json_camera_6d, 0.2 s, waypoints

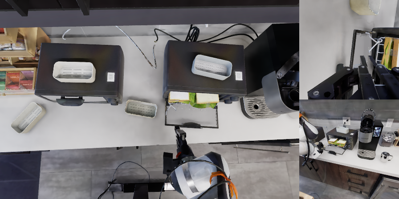R 129 140 869, -15 -65 75, -3 -75 -66, 10. Camera 963, 3 -21 -98
{"arm": {"position": [0.129, 0.140, 0.869], "rotation": [-0.989, 0.121, -0.089, -0.033, -0.753, -0.658], "gripper": 0.010}}

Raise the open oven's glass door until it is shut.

{"arm": {"position": [0.120, 0.174, 0.883], "rotation": [-0.992, 0.113, -0.054, -0.046, -0.730, -0.682], "gripper": 0.000}}
